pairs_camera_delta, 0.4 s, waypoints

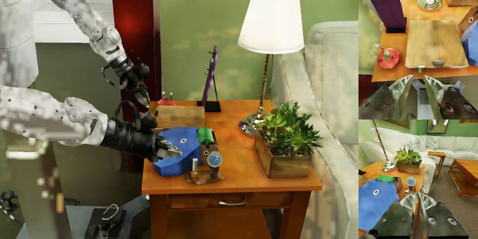R -9 97 950, 85 30 44, 27 47 -84, 7. L -131 -66 1377, 50 77 41, -3 48 -87, 25. Camera 681, 0 -87 -49

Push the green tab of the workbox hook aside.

R: grip=-1 | L: position x=+20 y=+20 z=+18 rotation rx=+0.0 ry=-0.2 rz=+0.0 grip=-1
